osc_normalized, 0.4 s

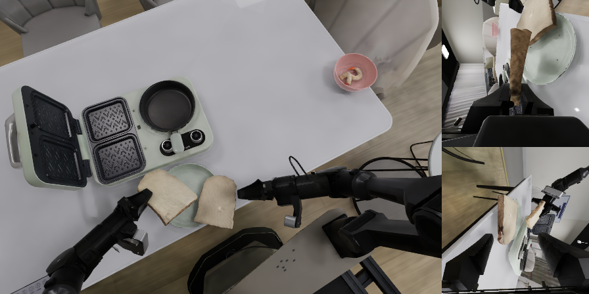R 200 -100 87, 34 85 -40, 16 36 92, 83. L 312 126 116, 37 -82 -43, -21 38 -90, 13. Camera 156 4 775, 27 -14 -95, -47 -88 0

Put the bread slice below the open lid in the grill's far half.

[0.000, 0.000, 0.000, 0.000, 0.000, 0.000, -1.00, 0.002, 0.000, 0.005, 0.000, 0.000, 0.000, 0.70]
